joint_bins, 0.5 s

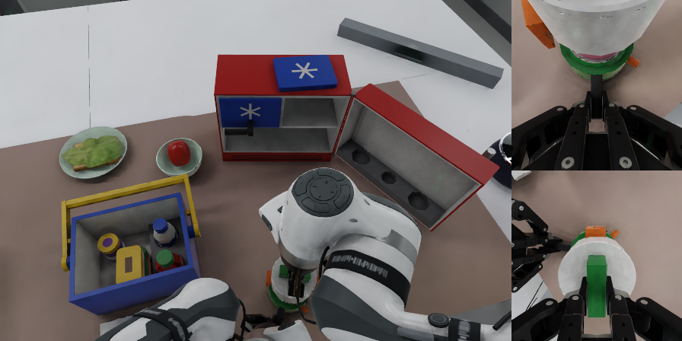R joints 57 -22 -14 -142 -7 120 -18, 308 -118 158, 1 -1 -100, 92 -39 1, 21. L joints -44 1 -21 -146 57 167 -78, 242 -68 32, 38 -29 -88, -61 -79 0, 15. Camera 135 9 834, 54 -13 -83, -23 -97 0

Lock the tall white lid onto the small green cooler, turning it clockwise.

129 128 127 128 127 128 129 1 128 127 128 128 129 129 127 0
